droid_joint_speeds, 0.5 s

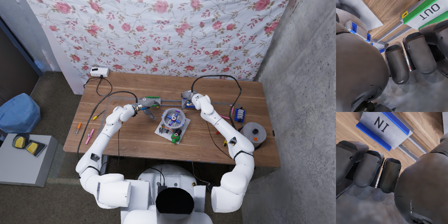R joints -3 -36 -63 -86 -32 -17 39, 676 -81 102, -4 -4 -100, -100 -4 4, 91, tips -73 -113 227, -71 -225 228, -21 -142 134, -1 -145 130, 17 -145 120. L joints 35 43 27 -93 28 -12 -28, 583 123 109, -3 -22 -97, 98 -21 2, 92, tips -90 116 214, -92 227 211, -35 150 115, -15 151 116, 7 157 113. Camera -93 26 1264, 51 0 -86, 5 -100 2

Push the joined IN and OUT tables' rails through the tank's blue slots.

[-0.03, 0.05, 0.02, 0.35, 0.04, 0.24, -0.29, 0.01, 0.000, 0.000, 0.000, 0.000, 0.000, 0.000, 0.000, 0.000, 0.000, 0.000, 0.000, 0.000, 0.000, 0.000, 0.000, -0.37, -0.27, 0.34, 0.17, 0.57, 0.51, -0.23, 0.01, 0.000, 0.000, 0.000, 0.000, 0.000, 0.000, 0.000, 0.000, 0.000, 0.000, 0.000, 0.000, 0.000, 0.000, 0.000]
